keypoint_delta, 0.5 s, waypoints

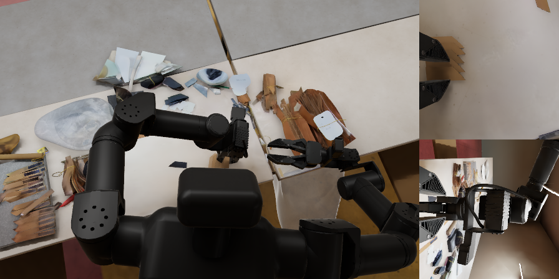R 218 1114 370, -100 0 10, 10 0 100, 33. L 83 1267 380, -10 100 -1, 99 10 -11, 28. Camera 1295, 2 94 34, 100 -2 0

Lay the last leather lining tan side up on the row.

R500500500500500496501500505 L444474496505499476510503527
